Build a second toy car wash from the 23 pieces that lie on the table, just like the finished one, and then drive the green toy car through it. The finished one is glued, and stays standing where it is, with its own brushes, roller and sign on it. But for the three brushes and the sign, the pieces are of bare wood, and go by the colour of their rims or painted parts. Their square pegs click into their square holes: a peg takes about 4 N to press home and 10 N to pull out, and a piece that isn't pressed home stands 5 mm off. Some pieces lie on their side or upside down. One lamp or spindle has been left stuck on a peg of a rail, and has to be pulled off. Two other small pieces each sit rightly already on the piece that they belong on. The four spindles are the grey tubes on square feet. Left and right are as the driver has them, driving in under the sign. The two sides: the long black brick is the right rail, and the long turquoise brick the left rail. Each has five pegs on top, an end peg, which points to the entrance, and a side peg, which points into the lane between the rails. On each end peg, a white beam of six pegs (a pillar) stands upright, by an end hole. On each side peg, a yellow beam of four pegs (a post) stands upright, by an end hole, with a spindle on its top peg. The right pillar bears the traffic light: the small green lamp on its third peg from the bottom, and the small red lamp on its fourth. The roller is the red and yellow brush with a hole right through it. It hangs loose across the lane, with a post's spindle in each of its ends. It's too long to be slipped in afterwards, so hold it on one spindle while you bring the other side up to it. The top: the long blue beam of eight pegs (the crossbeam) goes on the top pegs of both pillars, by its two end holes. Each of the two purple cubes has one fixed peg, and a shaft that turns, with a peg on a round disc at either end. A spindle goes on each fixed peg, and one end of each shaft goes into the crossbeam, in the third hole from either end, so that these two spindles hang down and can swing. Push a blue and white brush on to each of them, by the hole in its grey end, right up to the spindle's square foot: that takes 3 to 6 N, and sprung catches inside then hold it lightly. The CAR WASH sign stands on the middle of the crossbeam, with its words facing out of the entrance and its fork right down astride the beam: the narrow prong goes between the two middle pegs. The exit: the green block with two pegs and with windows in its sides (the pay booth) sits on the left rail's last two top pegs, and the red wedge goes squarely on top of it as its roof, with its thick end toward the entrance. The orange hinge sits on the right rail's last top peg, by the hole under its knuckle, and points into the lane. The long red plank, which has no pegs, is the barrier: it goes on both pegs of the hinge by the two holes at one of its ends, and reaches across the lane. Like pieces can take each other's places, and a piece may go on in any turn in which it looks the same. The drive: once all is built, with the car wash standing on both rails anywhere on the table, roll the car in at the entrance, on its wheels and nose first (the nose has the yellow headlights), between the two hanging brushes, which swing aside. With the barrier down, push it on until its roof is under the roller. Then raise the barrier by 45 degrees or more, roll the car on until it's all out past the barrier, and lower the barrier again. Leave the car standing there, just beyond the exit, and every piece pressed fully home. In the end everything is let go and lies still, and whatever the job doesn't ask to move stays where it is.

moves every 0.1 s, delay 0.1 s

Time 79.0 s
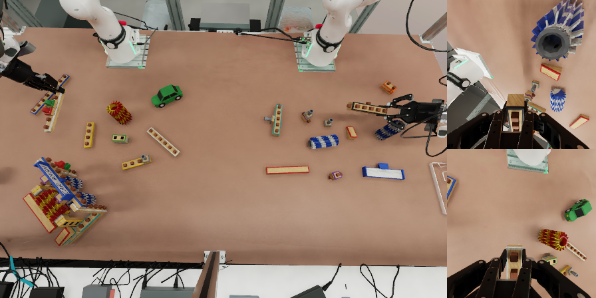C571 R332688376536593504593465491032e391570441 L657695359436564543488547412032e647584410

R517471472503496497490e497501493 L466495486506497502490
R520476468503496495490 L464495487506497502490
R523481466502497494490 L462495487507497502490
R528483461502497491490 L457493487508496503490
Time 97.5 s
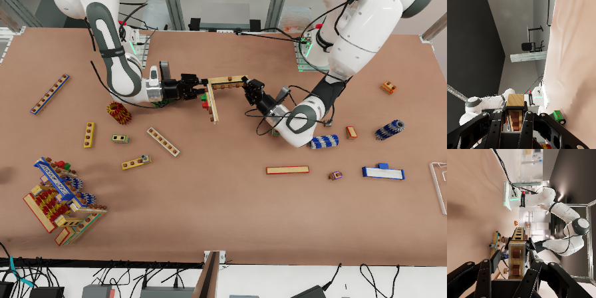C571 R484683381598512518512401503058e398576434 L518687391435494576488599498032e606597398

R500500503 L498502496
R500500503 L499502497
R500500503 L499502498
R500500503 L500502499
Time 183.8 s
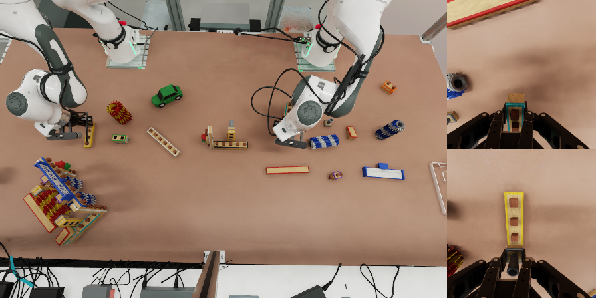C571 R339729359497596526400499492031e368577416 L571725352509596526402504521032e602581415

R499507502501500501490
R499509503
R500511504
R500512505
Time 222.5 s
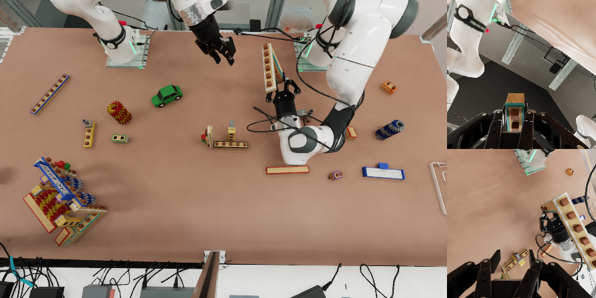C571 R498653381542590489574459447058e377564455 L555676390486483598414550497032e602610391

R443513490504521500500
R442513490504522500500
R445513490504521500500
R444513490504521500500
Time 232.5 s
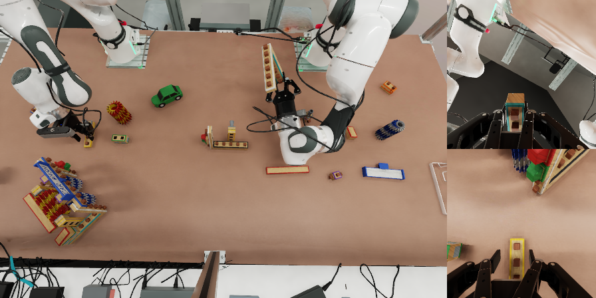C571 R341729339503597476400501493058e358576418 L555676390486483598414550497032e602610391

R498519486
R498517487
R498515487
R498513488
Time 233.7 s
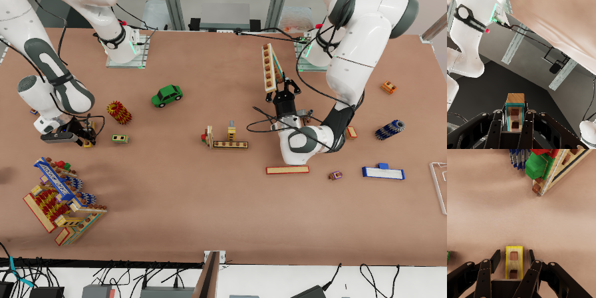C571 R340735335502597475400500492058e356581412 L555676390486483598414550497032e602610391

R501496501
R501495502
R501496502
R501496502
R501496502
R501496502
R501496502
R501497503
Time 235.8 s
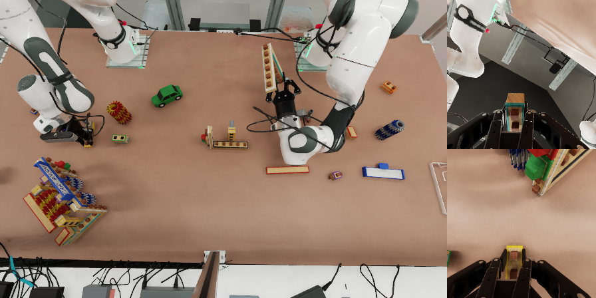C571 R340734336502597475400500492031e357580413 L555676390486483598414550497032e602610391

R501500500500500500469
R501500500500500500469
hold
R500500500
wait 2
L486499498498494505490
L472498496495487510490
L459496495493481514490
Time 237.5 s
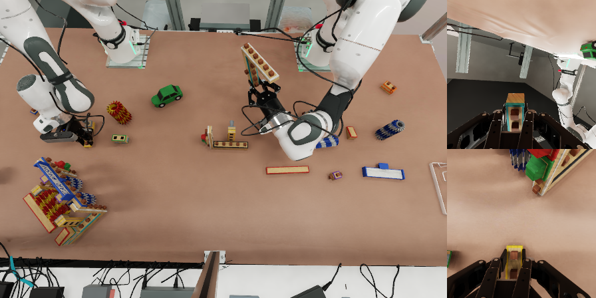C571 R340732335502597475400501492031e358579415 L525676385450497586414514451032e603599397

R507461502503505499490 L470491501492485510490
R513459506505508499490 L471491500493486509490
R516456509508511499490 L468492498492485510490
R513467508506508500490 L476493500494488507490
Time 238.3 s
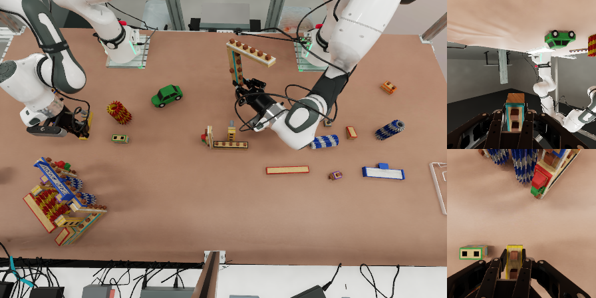C571 R349711339503599487400504509031e364568432 L510675382432504574426491433032e602591404

R512467502505509500490 L476492501493488506490
R514466502506510501490 L474492499492488506490
R517463503507512502490 L470492497490486507490
R523462502507512502490 L468492497489486507490
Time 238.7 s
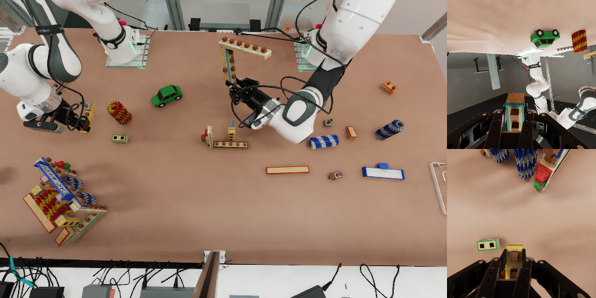C571 R356702342504600494402505519031e362566441 L502674382426507567433481428032e602588407

R527462501507513502490 L468492498488486507490
R530465502508513503490 L469492498488486507490
R532469502508513504490 L469492498487486507490
R533473502508512504490 L470493497487486506490
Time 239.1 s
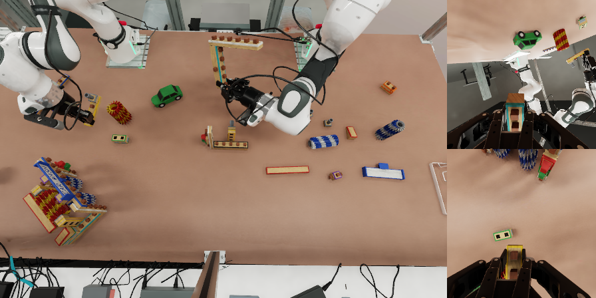C571 R367692346505600502405505532031e362564447 L493673380418510557443466425032e601584412

R533475502507512505490 L470493497487486506490
R520482498505509505490 L480493498492489504490
R520482498505509505490 L480493498491489504490
R522481499505511505490 L478494497490488504490
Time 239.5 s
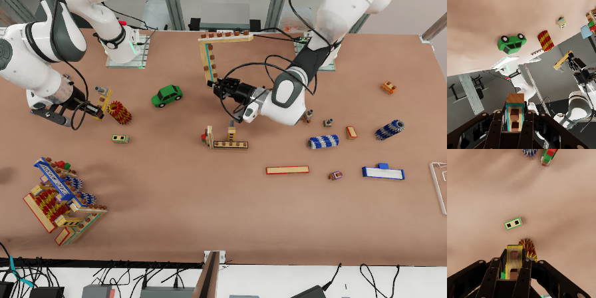C571 R378686350505599509409501541031e363564449 L485672380413514547452455425032e599582415

R529478501506512505490 L474494495488487504490
R523482497504509505490 L480494499492490503490
R526481497505509505490 L479494499491490502490
R528481498506511504490 L478494497490489503490
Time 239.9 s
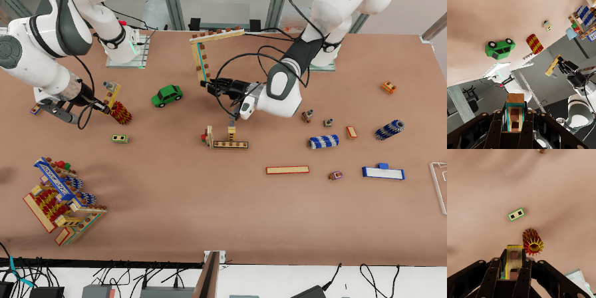C571 R386681353503599515413495548031e364563449 L478672378409516538460445427032e598580419

R534479500507513504490 L475494495488488503490
R527484495505510503490 L481494498491491502490
R529484495505510504490 L481494498491491502490
R532484496506511504490 L480493496490490502490
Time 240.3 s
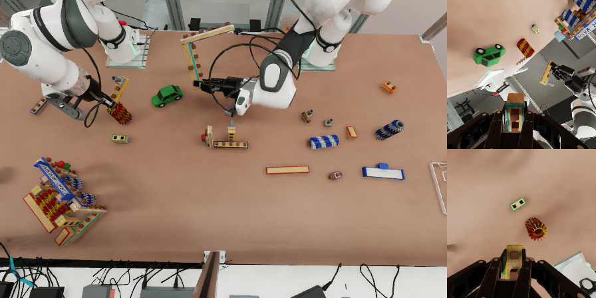C571 R395675357503598522418490556031e365563450 L471671378406519529466436431032e596579421

R538483497507513505490 L476493493488488502490
R529488493505510504490 L481494496491491501490
R531489492506510505490 L485491495494493501490
R533489493507512505490 L490487490497495501490
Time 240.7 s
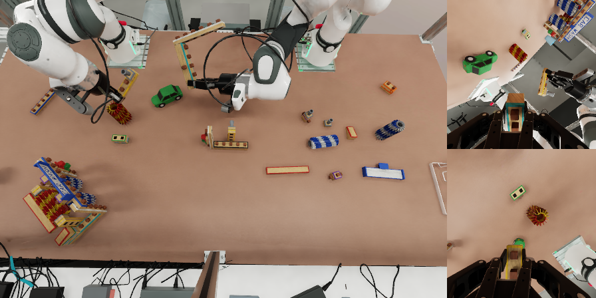C571 R405670360503596527423485562031e367564449 L466671377404521520471429436032e595579424

R539487494508513506490 L491484484498495502490
R531491490506510505490 L492487486499495502490
R533491490506510506490 L494490489500496502490
R536490492507511506490 L495494493501496502490
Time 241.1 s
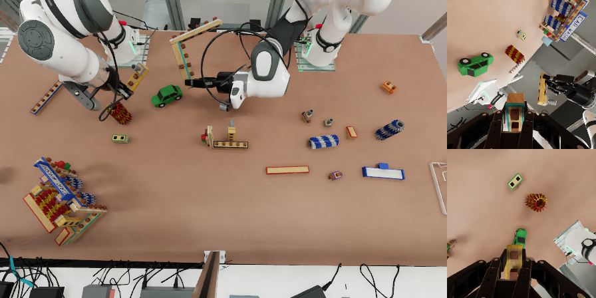C571 R414665364503594533430478568031e369564447 L465668375404522518472427438032e595578425

R541487494508513507490 L496495494501496502490
R532491491506510506490 L496495494501496502490
R534491491506510506490 L496495495501497501490
R536490492507511507490 L496496496
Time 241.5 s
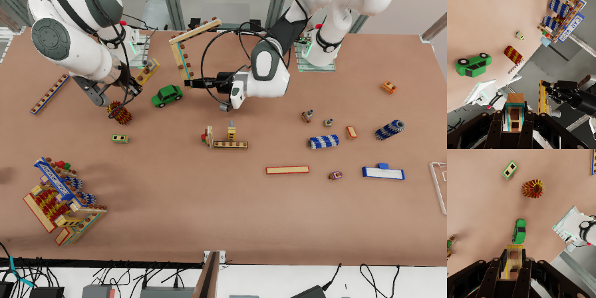C571 R423660367502592539437471572031e372565444 L464668374404521516473427437032e595578425

R542487494508513507490 L497497498
R534492490506510506490 L498498498
R536492490506509507490
R537491492506510508490
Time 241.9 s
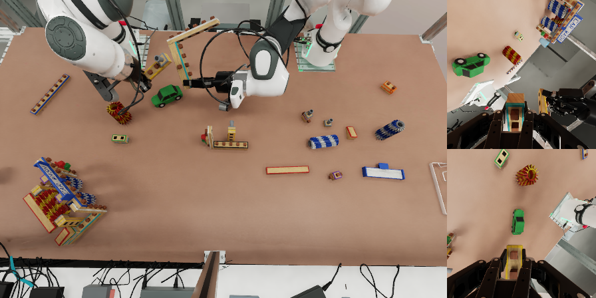C571 R433655370502589545445463575031e376566440 L463667374403521515474427437032e595578425

R543488494508512508490
R535493491506509507490
R536493491506509507490
R536493491506510508490
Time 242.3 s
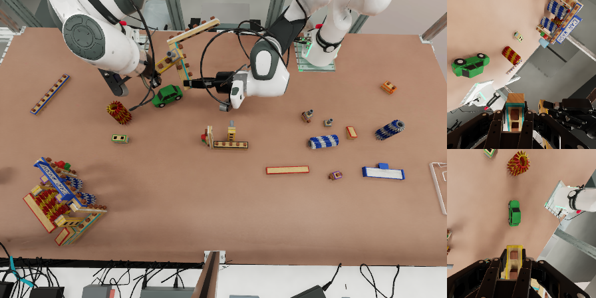C571 R443650373502586551453455576031e380568437 L464667373403521515475427437032e595578425

R538492492506511508490
R533495490505509507490
R530500491504508506490
R526504492504507506490
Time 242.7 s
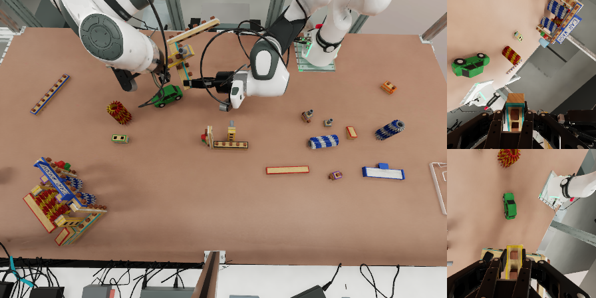C571 R451645375502583556461449577031e384571433 L464667373403521515474427437032e595578425

R523506493504507506490
R521507493503506506490
R517508490502505505490
R513510490501504504490
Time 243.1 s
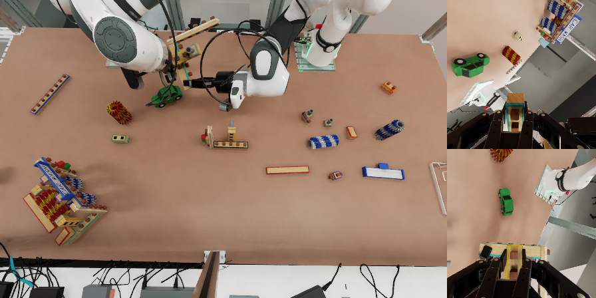C571 R455645377501581558466445576031e386572431 L464667373403521515474427437032e595578425

R511512491501504503490
R510514492501504503490
R510515493500503502490
R510517494500503502490
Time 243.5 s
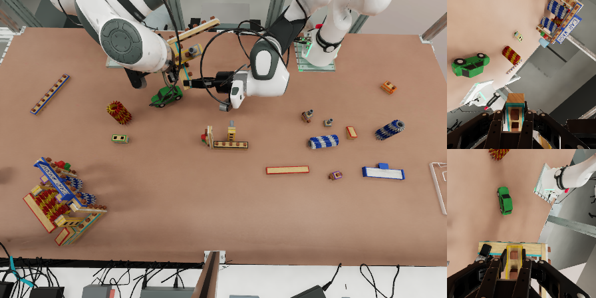C571 R456646378501581559466445576031e387572431 L464667373403521515474427437032e595578425

R509516494500503502490
R508516492500504502490
R508514490499504502490
R508514489499504502490
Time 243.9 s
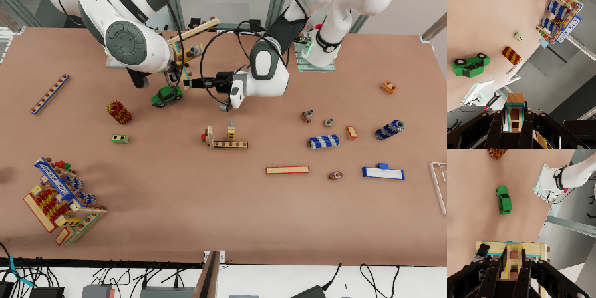C571 R457647379500580560466444575031e387573431 L464667373403521515474427437032e595578424

R508513488499504502490
R508513488499504502490
R507512490499503501490
R505508492
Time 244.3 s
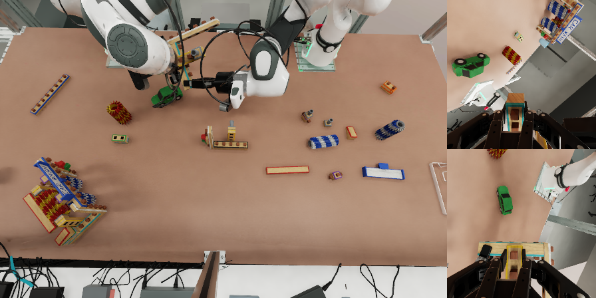C571 R458649378501581559469444577031e388573430 L464667373403521515474427437032e595578424

R503503495
R502498497
R501495498
R500495499
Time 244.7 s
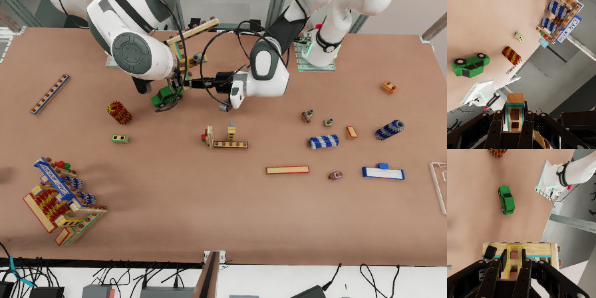C571 R459651377501581559470444577031e389574429 L464667373403521515474427436032e595578424

R499497500
R498499501
R498500502
R498500502
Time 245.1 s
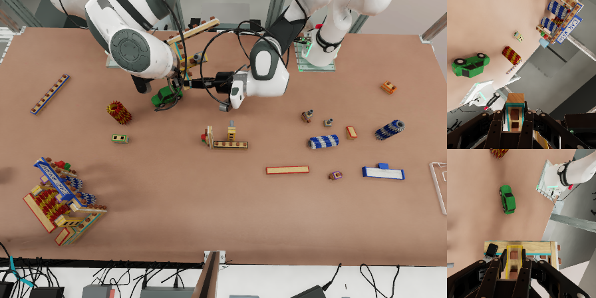C571 R459650376501581558470445578031e389574429 L464667373403521515474427436032e595578424

R498500502
R498500501
hold
hold
hold
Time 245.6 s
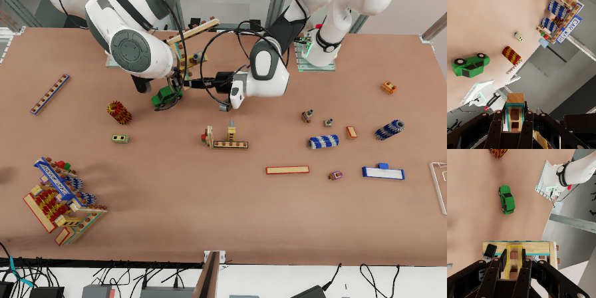C571 R459650377501581559470444577031e389574429 L464667373403521515474427437032e595578424

R498503501
R497505503499499500490
R498505503
R498505503
R498505503
R498505502
R499505502
R499504502
R499503502
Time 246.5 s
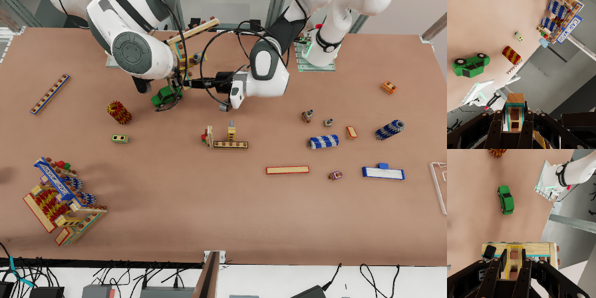C571 R459651377501580559470444577031e389574429 L464667373403521515474427437032e595578424

R499502501
R498500501
R498499501
R498499501
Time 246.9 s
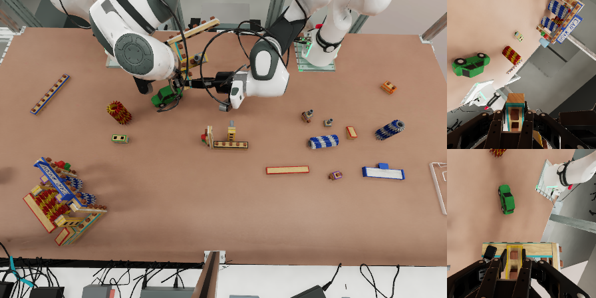C571 R459652377501581559470444577031e389574429 L464667373403521516474427437032e595578424

R498499502
R498500502
R498500501
R498501500
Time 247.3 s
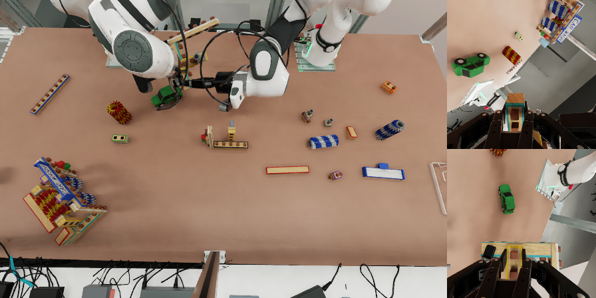C571 R459651378501581559469445577031e388573430 L464667373403521516474427437032e595578424

R498502500
R499502499
R499502500
hold
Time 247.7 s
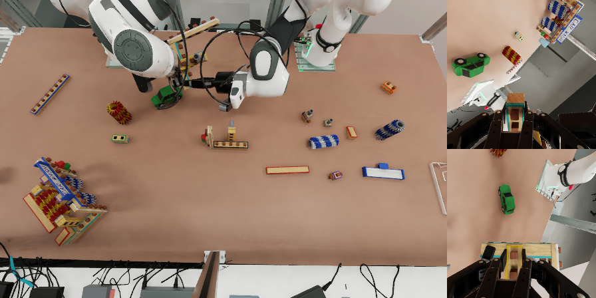C571 R459652378501581558469445577031e388573430 L464667373403521516474427437032e595578424

hold
R500501500
hold
hold
R500501501
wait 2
R501501501
hold
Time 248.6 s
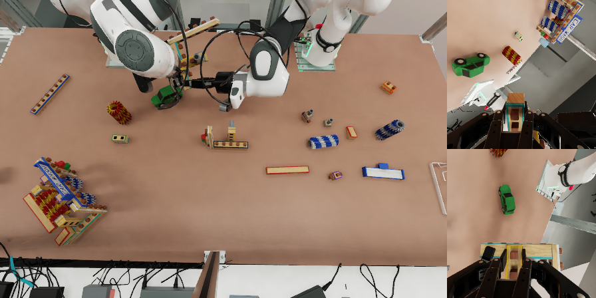C571 R459653379500581558469445577031e388573431 L464667373403521516474427437032e595578424

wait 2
R501501501
hold
R501502502
R501502502
R501502503
R501502503
R501501502
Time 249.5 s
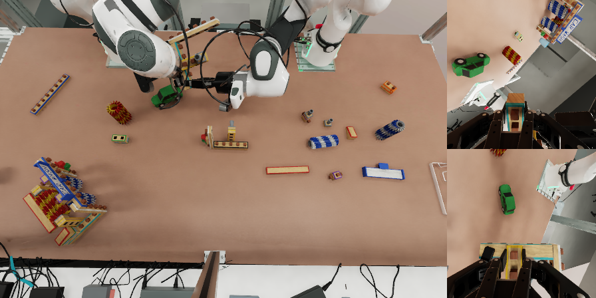C571 R459654379500581558469445577031e388573431 L464667373403521516474427437032e595578424

hold
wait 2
R501503504 L499495497500499501490
R503505506502500500490 L498491493500498502490
R503507509 L497487490501497503490
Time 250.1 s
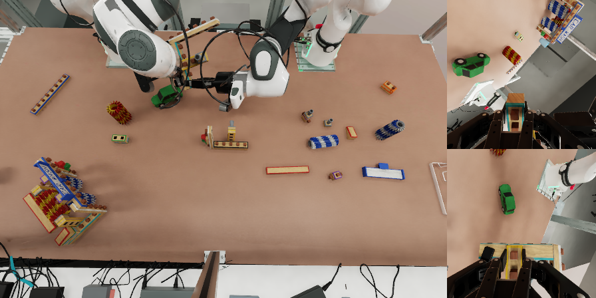C571 R459654379501582558469445578031e388573431 L464667373403521516474427437032e595578424

R504509511 L496483487501497503490
R505512514503499501490 L496479484501496504490
R506513515504499501490 L495475480502495505490
R506512514504500501490 L495475481502495505490
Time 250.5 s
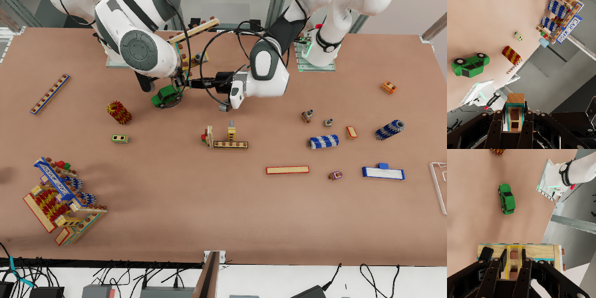C571 R460655380500582558469445578031e388573431 L464667373403521516474427437032e595578424

R506511514504499501490 L495475481502495505490
R506511514504499501490 L495475481502495505490
R506511514504499501490 L495475481502495505490
R506511514504499501490 L495475481502495505490
R506511514504499501490 L495475481502495505490
R506511514504499501490 L495475481502495505490
R506511514504499501490 L495475481502495505490
R504508510503500500490 L497482487501497504490
R503505507 L498488491501498503490
R502503505501500500490 L499492495500498502490
R502503504 L499492495
R502501502 L500496497500499501490
R501500501 L500499500
R501499500 L501501502500500500490
R500498498500501500490 L501503503
R500496497 L502506505499500499490
R499495496 L502508507
R499495495 L503510509499501498490
R499495495 L503510509
R499495495 L503510509
R499495495 L503510509
R499495495 L503510509
R499495495 L503510509
R499495495 L503510508
R499495495 L503510508
R499495495 L503510508
R499496496 L502507506
R500497498 L502504504499500499490
R500499499 L501502502
R500500500 L501499500500499500490
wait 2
R500500500500500500526
R500500500500500500526
R500500500500500500526
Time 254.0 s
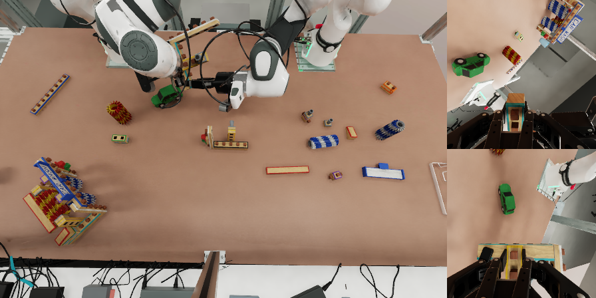C571 R459655380500582558469445578037e388573431 L464667373403521516474427436032e595578424

R500500500500500500520
R502502502500499500506 L499495497
R503504503 L498493495
R503504503 L498493495
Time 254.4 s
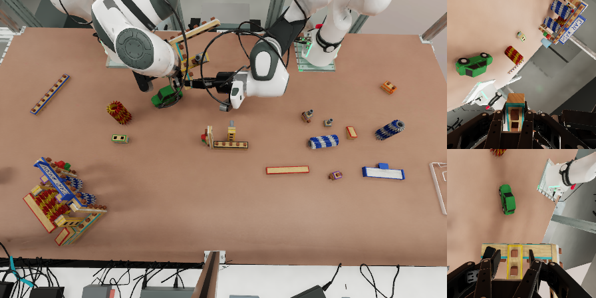C571 R459654379501582557469446578057e388572432 L464669375404521516473428436032e595578424

R502504503 L498493495
R502504502 L498493495
R501504501 L499494496
R500504500 L499496497
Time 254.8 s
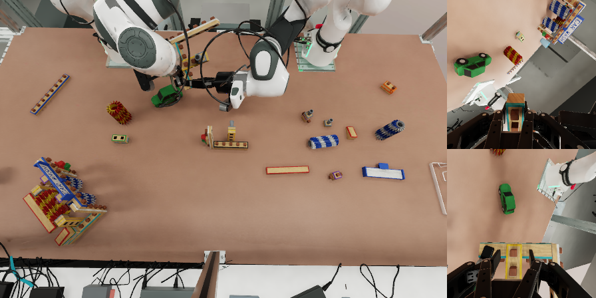C571 R460654380501582557468446578057e388572432 L464668374404521516474427437032e595578424

R500504499 L500498498
R500503499 L510510505504498495490
L520520511507497490490
L522521514508497489490
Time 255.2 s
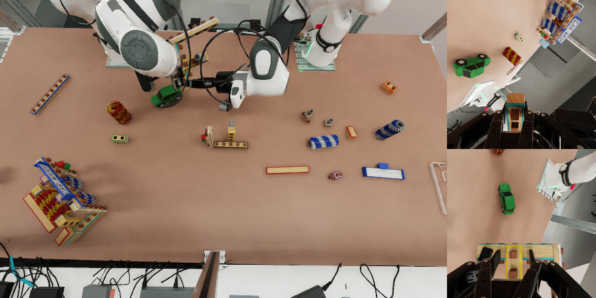C571 R460655380500581558469445577057e388573431 L465670374404525514473430435032e596577426

L529524521510497486490
L534526524512497483490
L532522523511498485490
R498489491500500502500 L534524526511498484490
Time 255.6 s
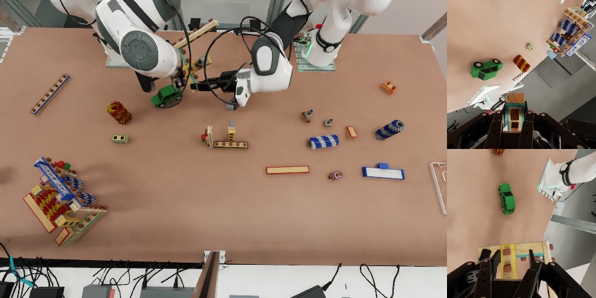C571 R460655380500582558469445578057e388573431 L471676377407534511469439427032e597576428

R496478483500500503500 L536527527511497482490
R497476482500500504500 L532525525509498484490
R487491483500501510500 L533525527509497483490
R478510486500501516500 L534526527510496483490
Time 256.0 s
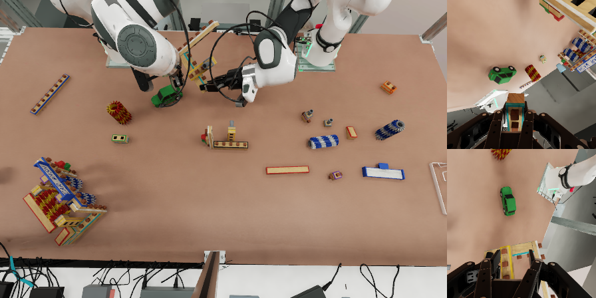C571 R458650377497583556469446579057e389574430 L479684381412546510465450421032e599573432

R477519490501502517500 L531523524509497485490
R477527488501502519531 L533524525509496484490
R478529484500502521531 L535526526510495483490
R482524484499501519530 L531523524509495485490
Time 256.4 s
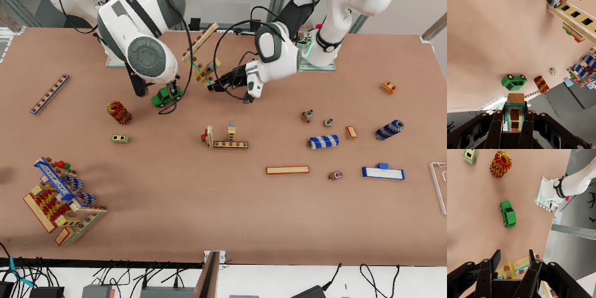C571 R450659373483582555479443579071e392577427 L487692386419558509464462415032e600571435

R485524479498501520517 L532523525508495484490
R486524475497501522500 L534524525508494483490
R489519476497501519500 L531521523508495485490
R485523480496501520500 L532522524508494485490
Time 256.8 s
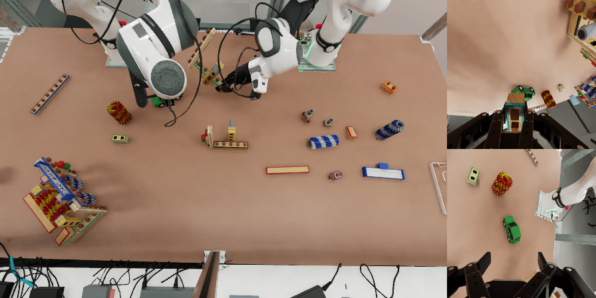C571 R444667367468579552489442581088e398582422 L495699391428569508466474409032e600571438

R480526484495501521500 L533524524508493484490
R480522489495501519500 L530521522506493486490
R477523493495501520500 L531522523506493485490
R474525494494501521500 L533524524506492484490
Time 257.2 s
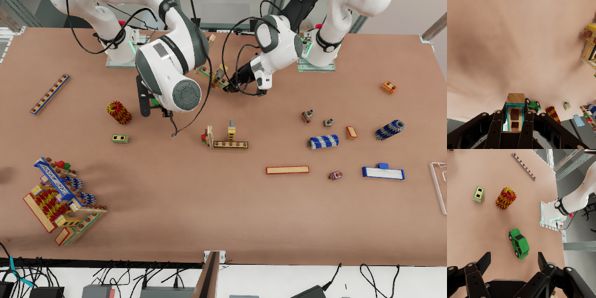C571 R438676363454575548498446584088e403588418 L503707396437577506472485405032e599570440

R476521496494501519500 L530520522506493486490
R473525499493501519500 L531522522505492485490
R470527500492501520500 L532524522505491485490
R473524501492500517500 L528522520504492486490
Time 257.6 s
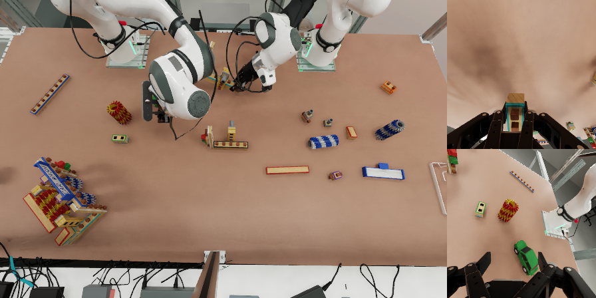C571 R431684361440568543507452587088e407592418 L511714401448585504480493402032e598570441

R470527503491500518500 L529526521504491486490
R468528504490499519500 L530529522504490485490
R471524504491499517500 L527528519504492486490
R469526506490499517500 L522531517504493487490
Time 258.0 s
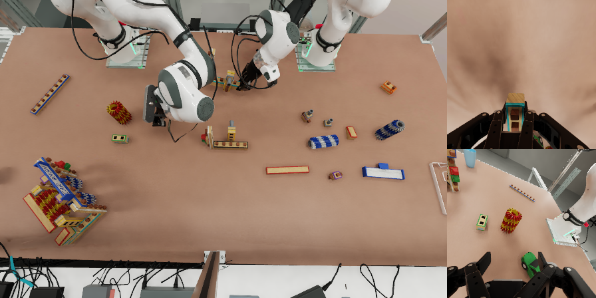C571 R422693361428559536513460591088e410594418 L519720406459591502491498400032e597571442

R467527507489498518500 L517533513503494488490
R470523506490498516500 L512531509502495490490
R468524510489498517500 L508530507502497493490
R466525512488497518500 L504529504501499495490
